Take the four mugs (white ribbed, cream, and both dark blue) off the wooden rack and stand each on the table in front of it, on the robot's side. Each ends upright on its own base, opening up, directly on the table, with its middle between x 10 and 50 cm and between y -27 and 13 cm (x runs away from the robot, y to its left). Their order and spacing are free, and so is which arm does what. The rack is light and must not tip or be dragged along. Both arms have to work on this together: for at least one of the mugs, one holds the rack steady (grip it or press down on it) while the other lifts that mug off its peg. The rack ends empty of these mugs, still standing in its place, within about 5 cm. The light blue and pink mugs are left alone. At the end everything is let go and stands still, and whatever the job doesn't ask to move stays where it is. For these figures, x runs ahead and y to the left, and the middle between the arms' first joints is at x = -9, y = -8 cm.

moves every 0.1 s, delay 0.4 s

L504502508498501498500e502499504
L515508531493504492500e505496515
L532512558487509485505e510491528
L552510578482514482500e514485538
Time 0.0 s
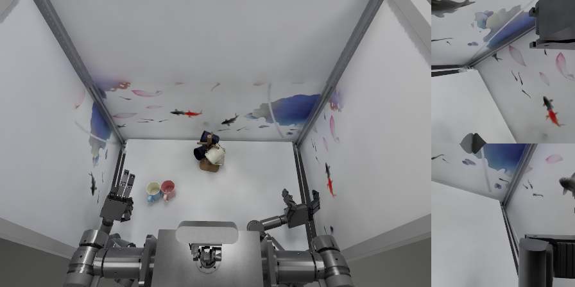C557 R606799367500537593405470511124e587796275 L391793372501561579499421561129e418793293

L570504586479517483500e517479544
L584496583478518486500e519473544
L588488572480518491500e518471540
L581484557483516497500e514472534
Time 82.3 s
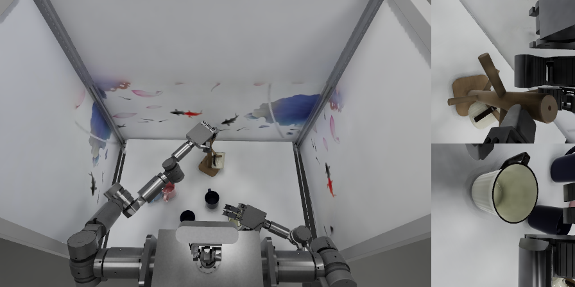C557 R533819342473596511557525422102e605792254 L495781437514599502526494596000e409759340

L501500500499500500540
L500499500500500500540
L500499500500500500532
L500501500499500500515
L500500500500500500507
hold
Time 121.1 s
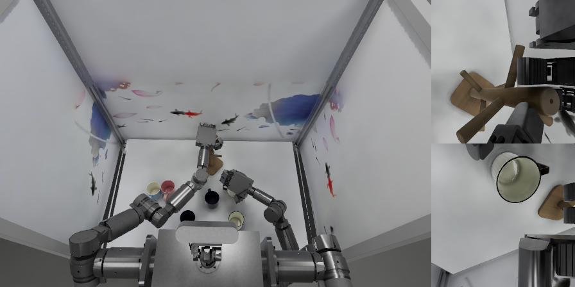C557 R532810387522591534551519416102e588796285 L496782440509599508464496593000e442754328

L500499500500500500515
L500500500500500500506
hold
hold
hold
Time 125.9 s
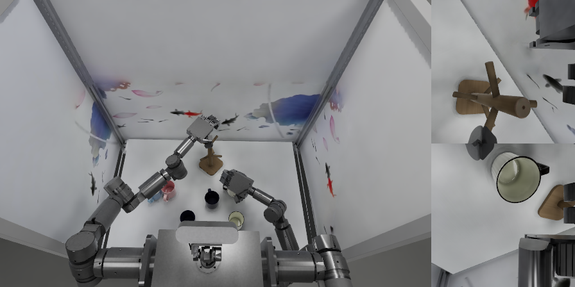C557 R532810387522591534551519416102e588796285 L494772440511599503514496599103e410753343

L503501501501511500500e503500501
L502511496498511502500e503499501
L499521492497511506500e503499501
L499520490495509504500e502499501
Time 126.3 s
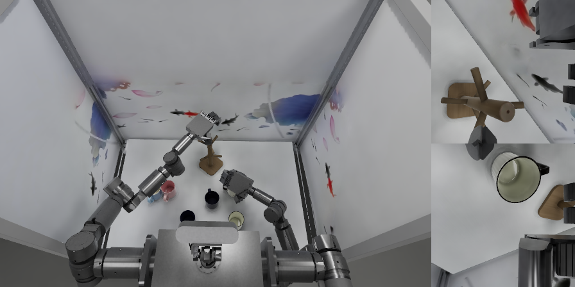C557 R532810387522591534551519416102e588796285 L495768443514599508522489597103e411753344

L499513493497506503500e501499501
L499505497e501500500
L500501500
hold
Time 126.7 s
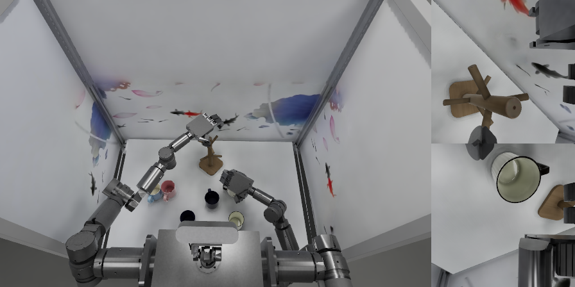C557 R532810387522591534551519416102e588796285 L496772441513599502537493593103e412752344

hold
hold
hold
L501504499500500500460
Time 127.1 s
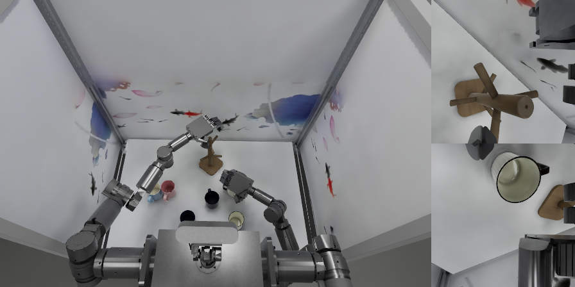C557 R532810387522591534551519416102e588796285 L495775440511599500540495592103e412752344

L501508499499500500460
L501510500499500500507
L501508500500500499492
L502507499
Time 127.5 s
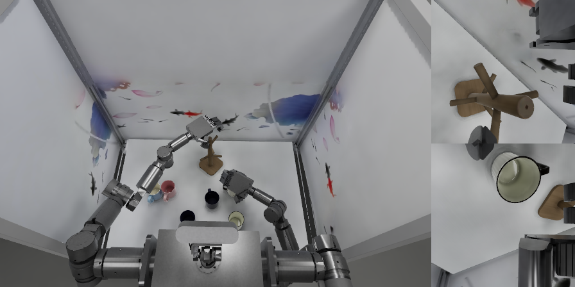C557 R532810387522591534551519416102e588796285 L495775440511599501540495592074e413752344

L501507500
L501506500
L500505500
L501505499
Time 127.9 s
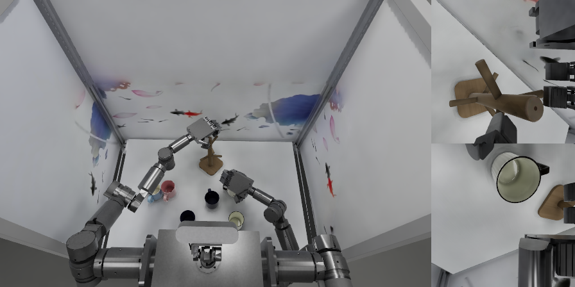C557 R532810387522591534551519416102e588796285 L495778440511599500540495592050e414753343

L501505499
L501504500
L500501500499500500460
L500500500499500500460
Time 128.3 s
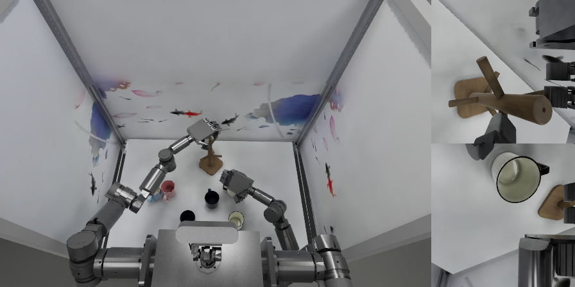C557 R532810387522591534551519416102e588796285 L495781440511599500540495592051e416754342

L500500500500500500494
L500500500500500500495
hold
hold
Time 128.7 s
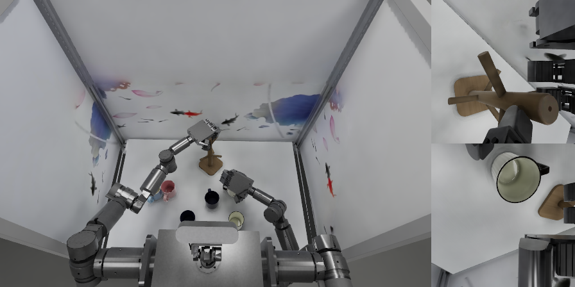C557 R532810387522591534551519416102e588796285 L496782440512599499540496592012e417754342

hold
L500500501500495500500
L499501502500490500500
L499501503501489500500
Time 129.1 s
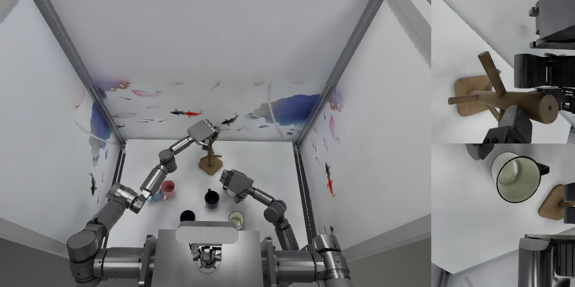C557 R532810387522591534551519416102e588796285 L496782440512599499540496592000e416755342

L499501502500494501500
L499501501500494500500
L498500503500492500500
L499502502500492500500
